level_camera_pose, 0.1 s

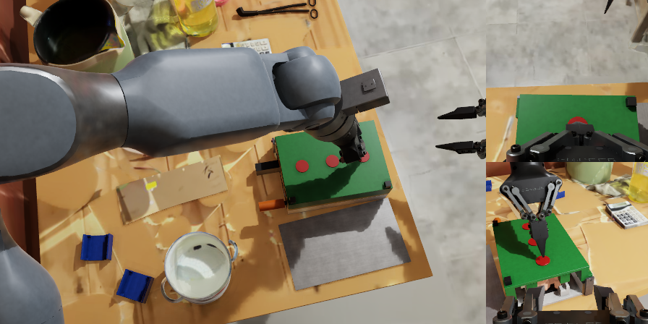R 288 733 321, -83 54 17, 20 -1 98, 51. L 161 781 307, 41 91 6, 15 -1 -99, 0. Camera 868, -7 93 35, 100 7 0
R572683330417554517520499598051 L540695327541591506515499401000

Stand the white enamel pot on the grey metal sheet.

R573684331417553517520500598052 L536690325542591506516499401000
